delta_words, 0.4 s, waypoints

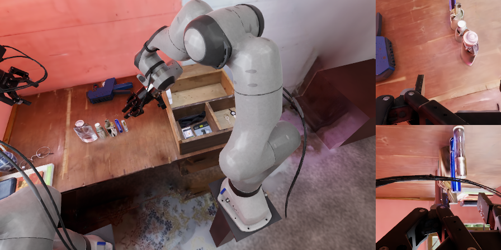R -302 737 642, -75 57 -33, 39 -1 -92, 39. L -624 575 601, 57 81 14, 4 14 -99, 88. Camera 857, 0 79 61, 100 0 0

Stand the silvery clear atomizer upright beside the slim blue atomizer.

R right 50 up 75 away 13 tipaway 11 tipright 25 close 1 L right 0 close 1
